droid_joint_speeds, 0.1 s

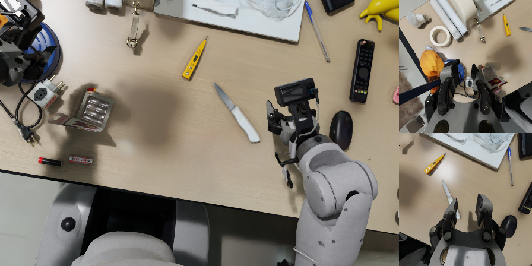R joints -96 -70 95 -125 -66 -18 68, 394 -241 125, 61 26 -75, 44 -90 5, 44. L joints 85 -33 -80 -125 34 2 -56, 404 237 191, 55 -34 -76, -52 -85 0, 25. Camera 290 46 857, 1 -17 -99, 17 -97 17

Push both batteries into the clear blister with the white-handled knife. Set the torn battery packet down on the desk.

[-0.05, 0.34, -0.13, 0.08, 0.27, -0.13, 0.08, 0.64, 0.46, 0.20, -0.24, 0.02, -0.03, -0.67, 0.53, 0.80]
